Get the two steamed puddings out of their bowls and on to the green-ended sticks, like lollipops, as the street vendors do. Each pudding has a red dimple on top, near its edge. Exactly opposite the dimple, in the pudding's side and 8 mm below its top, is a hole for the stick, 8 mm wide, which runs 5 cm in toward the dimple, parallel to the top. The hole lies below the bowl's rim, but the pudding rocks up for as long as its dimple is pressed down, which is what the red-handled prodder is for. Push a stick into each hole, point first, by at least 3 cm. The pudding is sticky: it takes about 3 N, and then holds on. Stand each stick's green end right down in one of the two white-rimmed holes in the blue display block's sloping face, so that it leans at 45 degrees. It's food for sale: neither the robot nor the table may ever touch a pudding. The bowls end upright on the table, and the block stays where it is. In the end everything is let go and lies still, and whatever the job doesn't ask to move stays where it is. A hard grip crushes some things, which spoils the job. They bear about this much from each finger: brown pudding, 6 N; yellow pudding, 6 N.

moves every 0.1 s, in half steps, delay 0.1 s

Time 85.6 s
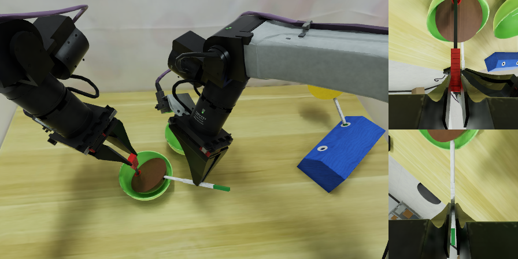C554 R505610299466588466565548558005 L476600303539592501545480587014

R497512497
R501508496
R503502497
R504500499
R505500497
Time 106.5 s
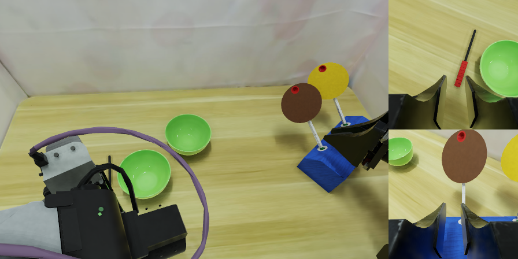C554 R575604325436520574576501565021 L458612292457549576587499550028

hold
hold
hold
hold
hold
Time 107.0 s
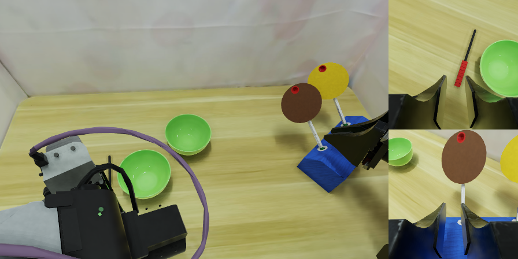C554 R575603325436520574576501565021 L458612292457549576587499550028

hold
hold
hold
hold
hold
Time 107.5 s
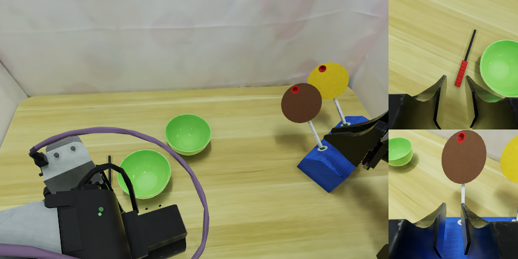C554 R575603325436520574576501565021 L458612292457549576587499550028

hold
hold
hold
hold
hold
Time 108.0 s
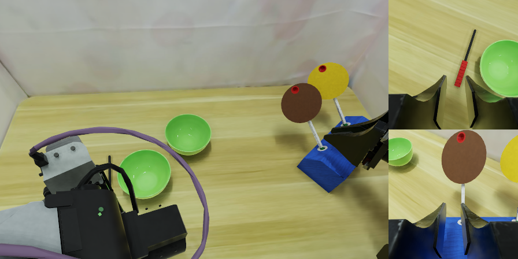C554 R575603325436520574576501565021 L458612292457549576587499550028

done
